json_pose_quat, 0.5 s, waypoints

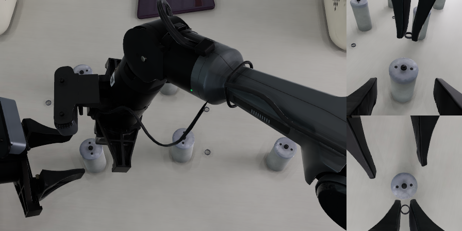R 274 76 111, -3 37 -93, 99 11 1, 12. L 254 133 75, 30 -83 -46, -94 -35 2, 61. Camera -2 -6 701, 46 -3 -89, -1 -100 3
{"right": {"position": [0.274, 0.076, 0.111], "rotation": [0.137, -0.656, -0.731, -0.129], "gripper": 0.012}, "left": {"position": [0.254, 0.133, 0.075], "rotation": [0.300, 0.706, -0.483, 0.421], "gripper": 0.061}}

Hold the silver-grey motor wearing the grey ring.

{"right": {"position": [0.272, 0.097, 0.091], "rotation": [0.136, -0.656, -0.731, -0.129], "gripper": 0.011}, "left": {"position": [0.269, 0.099, 0.037], "rotation": [0.294, 0.705, -0.487, 0.422], "gripper": 0.062}}
